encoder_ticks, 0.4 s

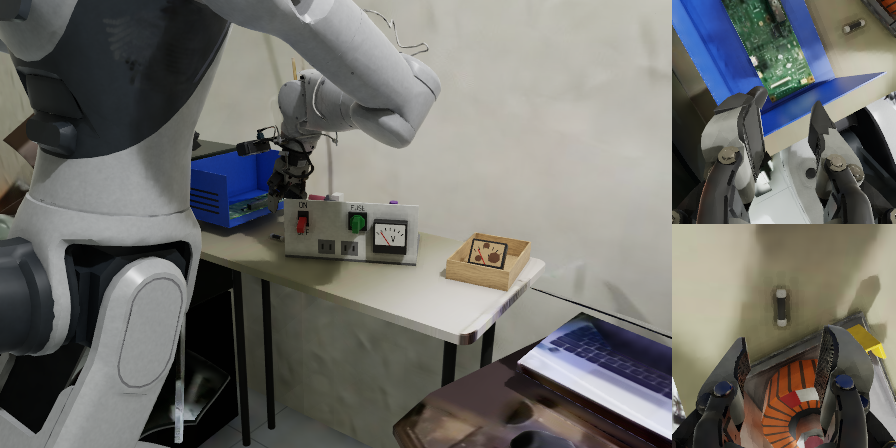R joints -29 -75 10 -83 -38 -22 66, 363 67 78, 1 35 -94, 100 -1 0, 50. L joints -43 22 62 -134 17 4 -39, 306 275 194, 48 -38 -79, -39 -90 19, 27. Camera -517 -756 445, 75 58 -32, 61 -79 0
1721,1199,2164,1101,1613,1799,2801,50,1560,2304,2756,525,2241,2094,1601,27

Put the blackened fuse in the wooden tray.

1716,1180,2154,1134,1601,1785,2786,50,1585,2342,2718,532,2241,2061,1587,28
